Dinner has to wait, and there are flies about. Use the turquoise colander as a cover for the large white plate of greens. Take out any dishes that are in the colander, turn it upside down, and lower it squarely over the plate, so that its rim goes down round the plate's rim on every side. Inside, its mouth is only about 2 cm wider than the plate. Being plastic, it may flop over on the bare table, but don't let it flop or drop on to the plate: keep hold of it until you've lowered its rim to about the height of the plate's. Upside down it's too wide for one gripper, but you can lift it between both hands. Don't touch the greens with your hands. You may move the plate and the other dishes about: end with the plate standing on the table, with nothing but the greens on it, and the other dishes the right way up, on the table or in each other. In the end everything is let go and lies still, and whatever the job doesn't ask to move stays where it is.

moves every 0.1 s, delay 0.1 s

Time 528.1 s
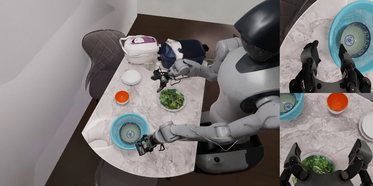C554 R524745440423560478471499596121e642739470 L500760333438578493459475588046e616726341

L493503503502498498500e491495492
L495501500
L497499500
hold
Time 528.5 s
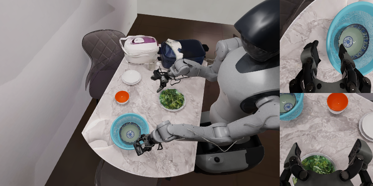C554 R524745440423560478471499596121e642739470 L497761334440580494457474586046e614725339

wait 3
L499510502500500500495
L498520505500500500495
L499526508500500500492
L500527509500500500495
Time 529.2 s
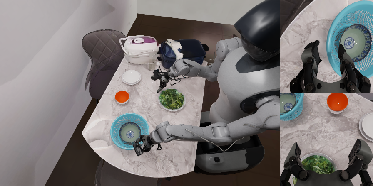C554 R524745440423560478471499596121e642739470 L496766335439579493457474586040e613724340

L501524508500500499491
L501520506501500499493e499500497
L500511504501500499465e499500496
L500504500499501499468
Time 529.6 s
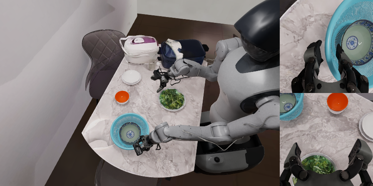C554 R524745440423560478471499596121e642739470 L496774337440580494456474586019e614725341

L499499500500501500482
hold
hold
hold
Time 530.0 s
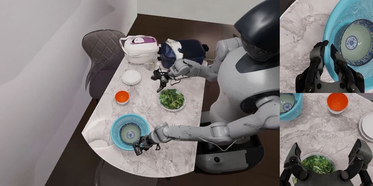C554 R524745440423560478471499596121e642739470 L496774337440579494457474587005e614725340

L506500499
L512499498
L521499496
L527501496
L533502496
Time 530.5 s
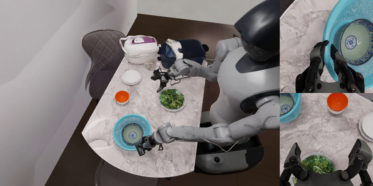C554 R524745440423560478471499596121e642739470 L501772336440579494457474586004e619727340

L537503496
L538503496
L536503496
L530504496
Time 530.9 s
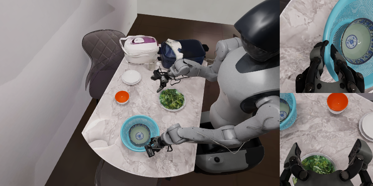C554 R524745440423560478471499596121e642739470 L515773335440579494457474586004e631733339

L524505497
L514504498499500500533
L507504500499500500533
L501500501500500500525e501500495
